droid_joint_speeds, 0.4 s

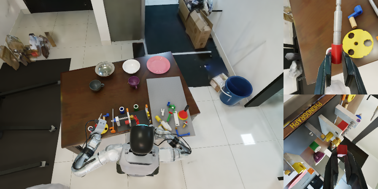R joints -18 -48 33 -37 -64 -26 39, 219 21 138, 41 78 -47, -21 59 78, 12. L joints 51 64 25 -47 -52 41 22, 187 323 133, 71 29 -64, -12 -85 -52, 17. Camera -181 -16 1235, 51 3 -86, 7 -100 0

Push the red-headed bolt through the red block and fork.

[0.63, 0.34, 0.14, 0.77, -0.47, -0.01, -1.60, 0.99, 0.22, 0.04, -0.86, 0.22, 1.67, -0.81, 0.33, 0.95]
